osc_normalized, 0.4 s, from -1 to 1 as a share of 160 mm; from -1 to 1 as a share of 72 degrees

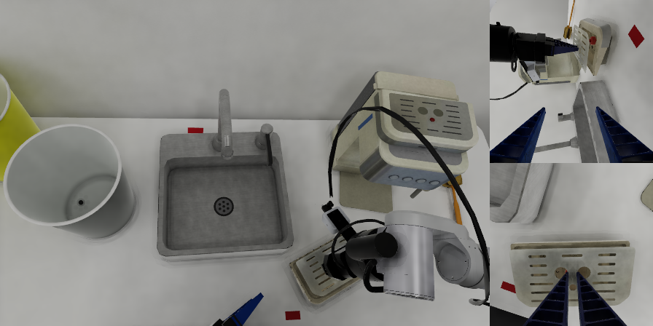R 257 -87 73, 17 7 -98, 43 -90 1, 13. L 174 111 123, 59 -78 -18, -10 14 -98, 71. Camera 158 192 827, 41 -10 -91, -4 -100 9

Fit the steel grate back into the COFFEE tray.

[-0.012, 0.006, -0.112, -0.001, 0.001, 0.000, 1.00, 0.000, 0.000, 0.000, 0.000, 0.000, 0.000, -0.40]
